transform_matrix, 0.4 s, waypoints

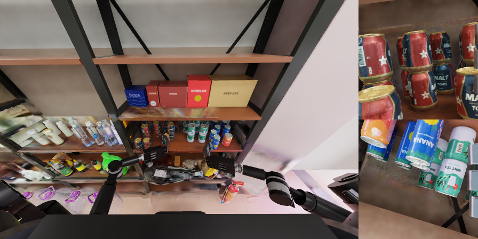R 478 -276 121, 89 -46 -1, -43 -83 -37, 73, tips -111 -56 137, -129 -137 140, -105 -157 138, -80 -175 130. L 569 199 82, 89 44 -13, 44 -75 49, 85, tips -110 52 140, -137 147 138, -113 169 136, -87 186 128. Base. Camera 37 1 720, 81 0 -58, 0 -100 -1
right matrix: -0.160 -0.427 0.890 0.478 -0.331 -0.826 -0.456 -0.276 0.930 -0.368 -0.009 0.121; gripper: 0.073; thumb: -0.111 -0.056 0.137; index: -0.129 -0.137 0.140; middle: -0.105 -0.157 0.138; ring: -0.080 -0.175 0.130
left matrix: -0.116 0.439 0.891 0.569 0.490 -0.755 0.435 0.199 0.864 0.487 -0.128 0.082; gripper: 0.085; thumb: -0.110 0.052 0.140; index: -0.137 0.147 0.138; middle: -0.113 0.169 0.136; ring: -0.087 0.186 0.128
base: 0.000 0.000 0.000

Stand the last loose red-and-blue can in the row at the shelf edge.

right matrix: -0.163 -0.426 0.890 0.478 -0.332 -0.826 -0.456 -0.276 0.929 -0.370 -0.007 0.121; gripper: 0.072; middle: -0.104 -0.157 0.138
left matrix: -0.086 0.364 0.927 0.573 0.461 -0.811 0.361 0.181 0.883 0.458 -0.098 0.082; gripper: 0.084; middle: -0.114 0.170 0.136
